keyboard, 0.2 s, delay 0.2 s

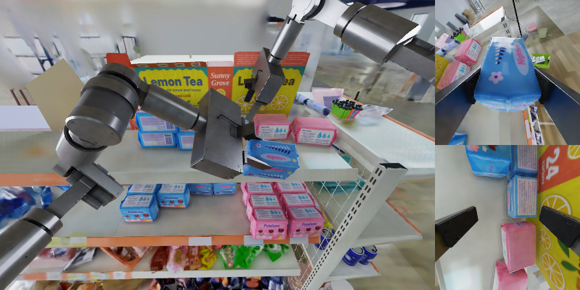R 111 234 601, -28 91 30, 5 -30 95, 94. L 107 245 333, 80 57 21, -5 40 -91, 54. Base. Head 0 33. Camera 733, 0 55 84, 100 0 0

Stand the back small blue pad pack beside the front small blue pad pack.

R> a15 f24 w10 i3 l4 L> f27 s14 k6 j1 x4 B 0 0 0.1
